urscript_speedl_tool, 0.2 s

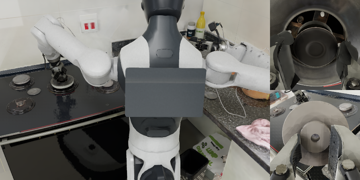R 277 541 1265, -93 -7 37, 35 19 92, 28. L -443 821 1392, 7 96 26, 96 1 -29, 40. Camera 856, 0 55 84, 100 0 0

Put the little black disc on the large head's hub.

speedl(in_tool([0.000, 0.000, 0.000, 0.00, 0.00, 0.00]), a=5) # right
rq_move(255) # right
speedl(in_tool([-0.009, -0.002, 0.031, 0.00, 0.00, 0.00]), a=5) # left
rq_move(255) # left
